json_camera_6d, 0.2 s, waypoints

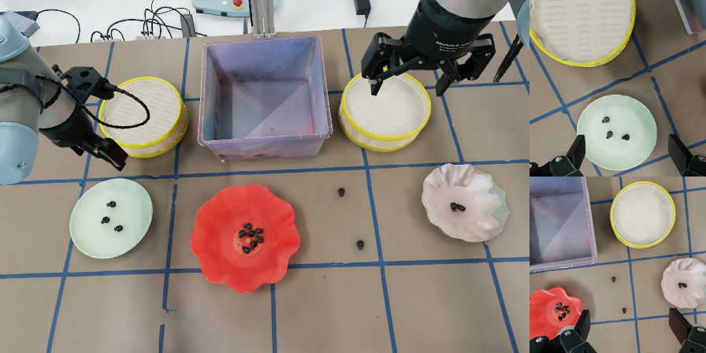R 210 -127 509, 5 33 94, 100 4 -6, 89. L -325 -34 683, 2 40 92, 92 35 -18, 89. Camera 791, -5 -41 -91
{"right": {"position": [0.210, -0.127, 0.509], "rotation": [0.058, -0.941, 0.332, 0.997, 0.040, -0.062], "gripper": 0.089}, "left": {"position": [-0.325, -0.034, 0.683], "rotation": [0.388, -0.848, 0.361, 0.921, 0.347, -0.176], "gripper": 0.089}}

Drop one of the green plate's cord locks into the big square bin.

{"right": {"position": [0.210, -0.127, 0.509], "rotation": [0.058, -0.941, 0.332, 0.997, 0.040, -0.062], "gripper": 0.089}, "left": {"position": [-0.363, 0.026, 0.750], "rotation": [0.562, -0.764, 0.317, 0.827, 0.500, -0.258], "gripper": 0.089}}
